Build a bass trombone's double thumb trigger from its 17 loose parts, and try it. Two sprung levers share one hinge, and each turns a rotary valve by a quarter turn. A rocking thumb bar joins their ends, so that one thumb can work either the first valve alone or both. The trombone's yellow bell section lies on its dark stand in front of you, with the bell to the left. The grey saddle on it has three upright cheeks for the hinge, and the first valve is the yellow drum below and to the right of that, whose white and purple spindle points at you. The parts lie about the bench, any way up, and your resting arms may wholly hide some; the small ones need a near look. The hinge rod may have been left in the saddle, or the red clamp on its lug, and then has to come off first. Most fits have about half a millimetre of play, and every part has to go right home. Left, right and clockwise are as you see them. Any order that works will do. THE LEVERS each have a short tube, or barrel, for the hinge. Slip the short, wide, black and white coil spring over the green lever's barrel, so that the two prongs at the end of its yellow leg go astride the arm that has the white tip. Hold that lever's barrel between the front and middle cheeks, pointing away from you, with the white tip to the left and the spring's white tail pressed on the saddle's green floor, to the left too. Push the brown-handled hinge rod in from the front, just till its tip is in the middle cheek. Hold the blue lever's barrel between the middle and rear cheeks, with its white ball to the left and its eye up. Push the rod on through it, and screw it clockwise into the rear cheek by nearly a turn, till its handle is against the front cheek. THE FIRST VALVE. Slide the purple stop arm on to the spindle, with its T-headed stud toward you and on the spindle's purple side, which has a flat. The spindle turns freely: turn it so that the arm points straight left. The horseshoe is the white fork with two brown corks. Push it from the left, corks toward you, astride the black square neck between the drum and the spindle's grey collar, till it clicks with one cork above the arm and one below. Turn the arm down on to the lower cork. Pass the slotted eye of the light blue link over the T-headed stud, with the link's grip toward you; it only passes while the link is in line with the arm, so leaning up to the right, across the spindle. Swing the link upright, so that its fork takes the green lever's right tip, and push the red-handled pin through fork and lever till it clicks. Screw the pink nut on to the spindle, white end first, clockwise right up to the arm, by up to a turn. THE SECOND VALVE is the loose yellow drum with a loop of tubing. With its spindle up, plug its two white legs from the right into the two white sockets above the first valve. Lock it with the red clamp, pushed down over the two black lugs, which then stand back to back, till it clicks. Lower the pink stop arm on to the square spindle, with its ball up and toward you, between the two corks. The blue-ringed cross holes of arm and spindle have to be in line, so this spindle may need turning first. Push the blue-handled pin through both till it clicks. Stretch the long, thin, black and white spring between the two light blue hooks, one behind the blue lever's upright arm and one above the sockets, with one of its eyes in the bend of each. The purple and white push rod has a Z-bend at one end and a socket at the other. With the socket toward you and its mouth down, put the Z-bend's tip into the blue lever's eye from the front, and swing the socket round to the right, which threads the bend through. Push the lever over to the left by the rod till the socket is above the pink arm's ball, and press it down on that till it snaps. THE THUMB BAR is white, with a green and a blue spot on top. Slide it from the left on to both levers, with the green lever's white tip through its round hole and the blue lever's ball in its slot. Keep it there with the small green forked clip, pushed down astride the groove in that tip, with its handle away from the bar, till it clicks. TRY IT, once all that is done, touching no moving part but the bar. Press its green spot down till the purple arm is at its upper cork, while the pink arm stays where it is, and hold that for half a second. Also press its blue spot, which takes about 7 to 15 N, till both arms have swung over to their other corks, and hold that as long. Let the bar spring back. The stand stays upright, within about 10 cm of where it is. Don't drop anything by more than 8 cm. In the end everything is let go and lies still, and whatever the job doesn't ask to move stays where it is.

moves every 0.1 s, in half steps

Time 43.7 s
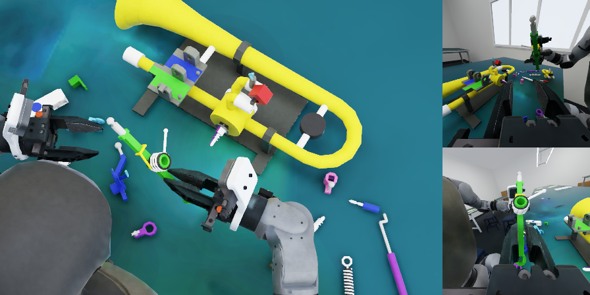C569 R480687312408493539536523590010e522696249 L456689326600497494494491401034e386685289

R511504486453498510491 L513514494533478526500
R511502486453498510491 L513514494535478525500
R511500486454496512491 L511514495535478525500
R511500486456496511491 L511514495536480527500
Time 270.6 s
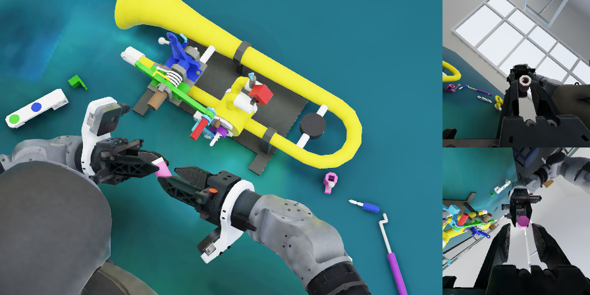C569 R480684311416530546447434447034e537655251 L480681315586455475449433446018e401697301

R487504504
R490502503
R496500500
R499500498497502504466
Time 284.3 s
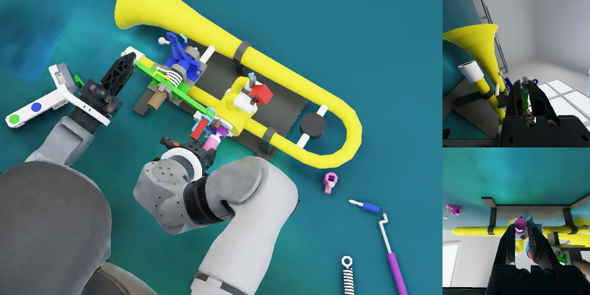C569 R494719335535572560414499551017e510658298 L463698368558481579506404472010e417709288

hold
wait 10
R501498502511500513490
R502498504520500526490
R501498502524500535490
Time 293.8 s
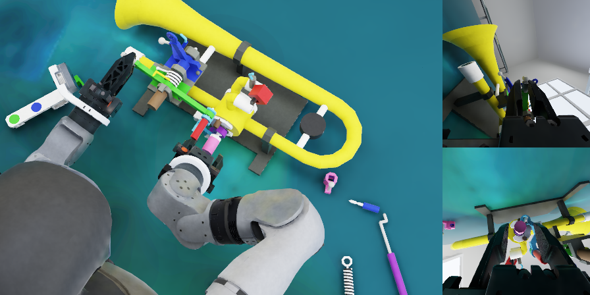C569 R493721335526570566416482551039e518668291 L463698368558480579506404472010e417709288

R513502503476504461500
R512500505476504461500
R509496504478504460500
R513498503478506460500
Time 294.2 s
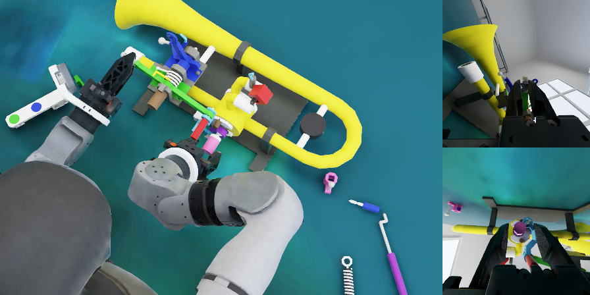C569 R494721335542571557414510551039e512666296 L463698368558480579506404472010e417709288

R514498502478506460500
R514498502485506474500e463480516
R511496504492506488500e480482510
R510498502498506496500
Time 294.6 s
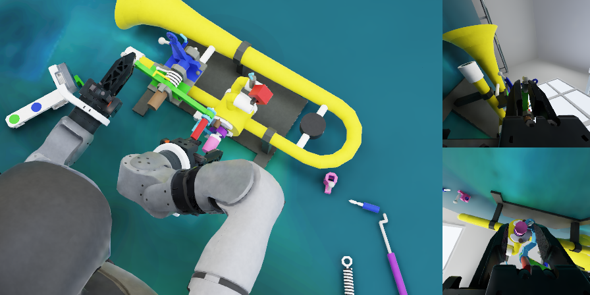C569 R495721335552569550418526550039e506664299 L463698368558480579506404472010e417709288

R505498502
R504496503
R504496503
R502496504
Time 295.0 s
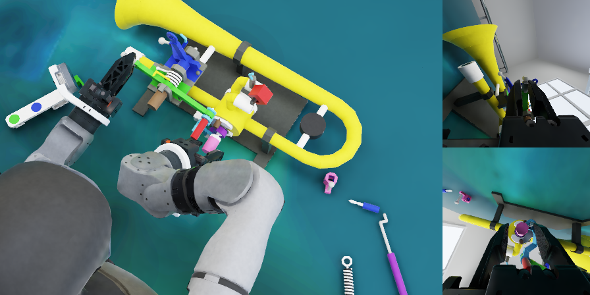C569 R495721335553569550418526551039e506664299 L463698368558480579506404472010e417709288

R502498504
hold
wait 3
R498500501
R499500503
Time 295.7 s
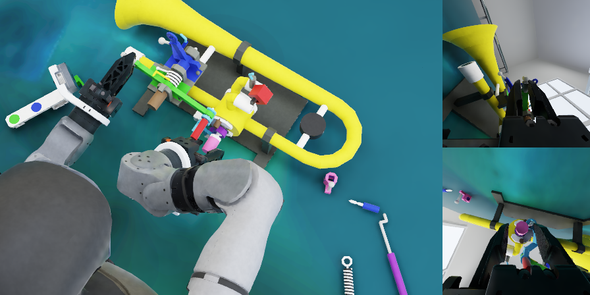C569 R495721335553568550418526552039e506664299 L463698368558480579506404472010e417709288

R499500503501500502461
R499500503501500502461e495490503
R498500501500500500476e495490503
R502500499500500500483
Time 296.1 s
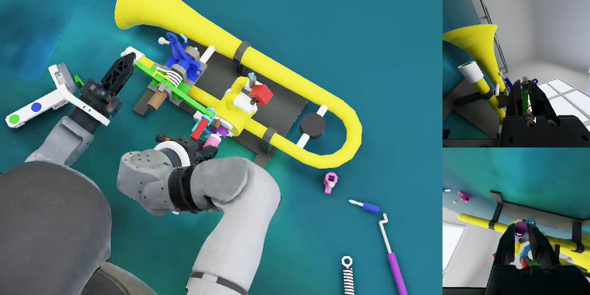C569 R495721335553568550418526551018e505663299 L463698368558480579506404472010e417709288

R502500499500500500483
R502498499500500500483
hold
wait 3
R501500502509502513490
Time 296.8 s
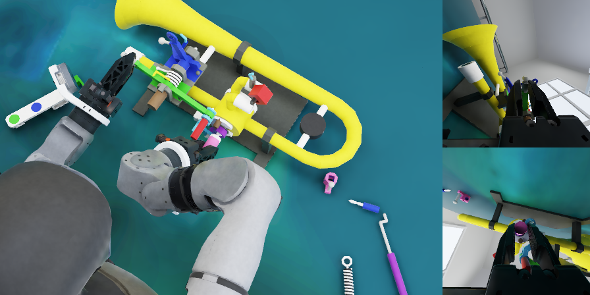C569 R495721335552569551418524551018e506663299 L463698368558480579506404472010e417709288

R502500504518502527490
R500500504523500538490
R499500503526498538490
R497500504527500540490
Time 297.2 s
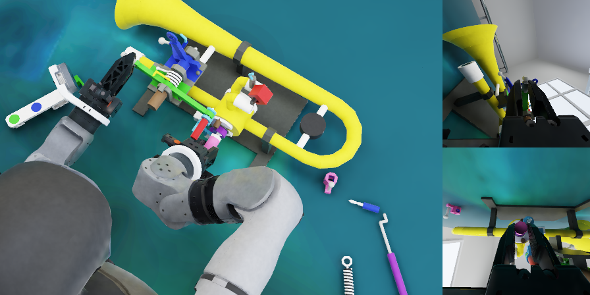C569 R495721336536572560415499553018e513664296 L463698368558480579506404472010e417709288

R497500504526500538490
R497500504526500538490
R496498502527500540490
R496498502527500540490
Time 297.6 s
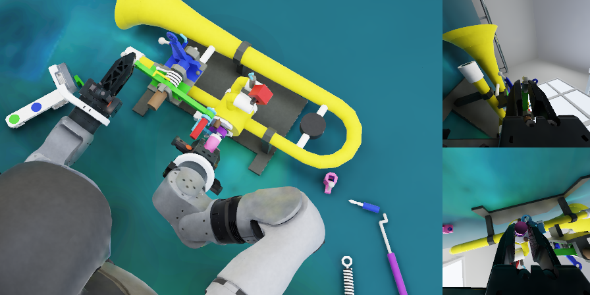C569 R494721336519568570419471551018e520668290 L463698368558480579506404472010e417709288

R496498502527500540490
R496498502527500540490
R495498503527498540490
R495498503526498538490
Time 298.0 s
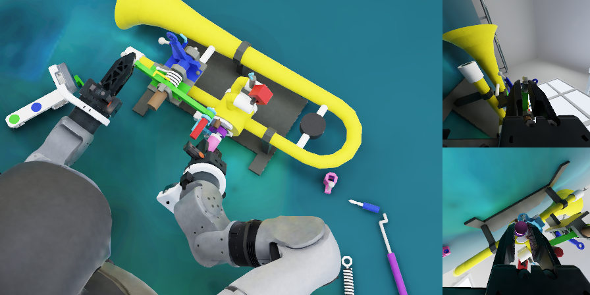C569 R494721337503559581430444544018e525674283 L463698368558480579506404472010e417709288

R495498503524498539490
R496498504525500541490
R495498503523500542490
R495498503525500541490
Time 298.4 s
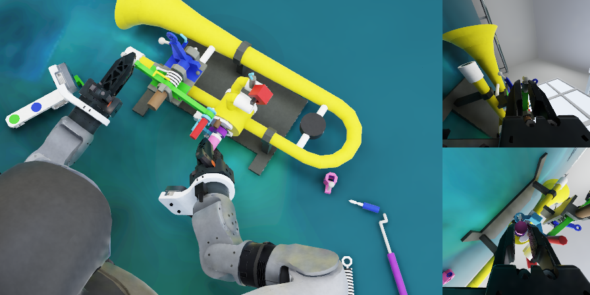C569 R493720337491545589446423534018e528680274 L463698368558480579506404472010e417709288

R495498503525498541490
R495496503525498541490
R495496503523498542490
R495496503523500542490
